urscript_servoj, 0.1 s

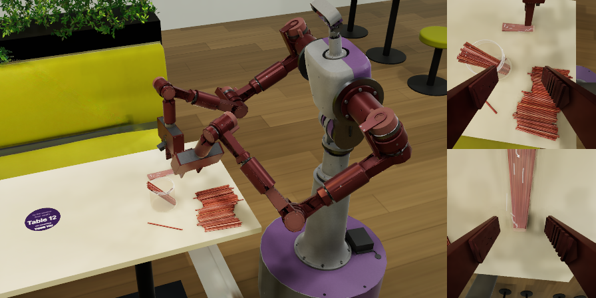R joints 165 -98 -99 -55 6 117 0, 630 -147 54, 2 2 -100, 24 -97 -1, 56. L joints 21 89 -54 -85 -54 97 21, 596 80 158, 15 -53 -83, -97 -25 -1, 56. Base. Camera 820 1532 1255, -19 -80 -56, -97 23 0
servoj([2.8743, -1.7063, -1.7342, -0.9624, 0.1126, 2.0462, 0.0070]) # right
rq_move(100) # right
servoj([0.3642, 1.5568, -0.9368, -1.4775, -0.9486, 1.6995, 0.3697]) # left
rq_move(99) # left
set_base([0.000, 0.000, 0.0000])

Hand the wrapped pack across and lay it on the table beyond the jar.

servoj([2.8744, -1.7297, -1.7128, -0.8872, 0.0701, 1.9878, 0.0336]) # right
rq_move(98) # left
set_base([0.000, 0.000, 0.0025])
